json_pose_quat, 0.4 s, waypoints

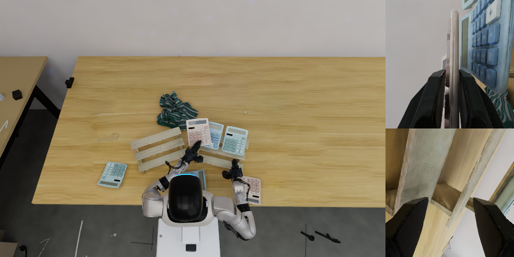R 271 -250 78, 86 -9 -50, 50 26 82, 45. L 355 -54 173, 81 -59 4, 5 0 -100, 11. Camera -166 -20 1192, 51 0 -86, 0 -100 0
{"right": {"position": [0.271, -0.250, 0.078], "rotation": [0.418, 0.544, 0.674, 0.274], "gripper": 0.045}, "left": {"position": [0.355, -0.054, 0.173], "rotation": [0.339, -0.305, 0.622, -0.637], "gripper": 0.011}}

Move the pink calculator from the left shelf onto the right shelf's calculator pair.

{"right": {"position": [0.272, -0.247, 0.065], "rotation": [0.419, 0.542, 0.675, 0.275], "gripper": 0.046}, "left": {"position": [0.335, -0.120, 0.171], "rotation": [0.268, -0.224, 0.651, -0.674], "gripper": 0.000}}
